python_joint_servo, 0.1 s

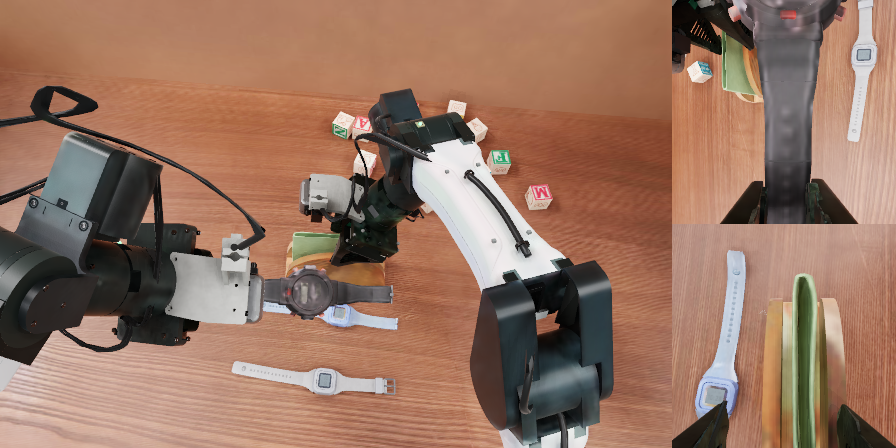R joints 21 131 115 -66 -30 -71, 411 2 111, -9 50 -86, 100 8 -6, 48. L joints -20 72 79 -68 13 70, 259 117 278, 37 -38 -85, -92 -3 -38, 17. Camera 40 -17 805, 50 3 -87, 10 -99 2
right.servo_j([0.368, 2.288, 2.002, -1.160, -0.521, -1.231])
right.gripper.move(0.048)
left.servo_j([-0.347, 1.263, 1.375, -1.189, 0.231, 1.220])
left.gripper.move(0.017)

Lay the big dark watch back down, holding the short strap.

right.servo_j([0.328, 2.199, 2.052, -1.255, -0.516, -1.279])
left.gripper.move(0.000)
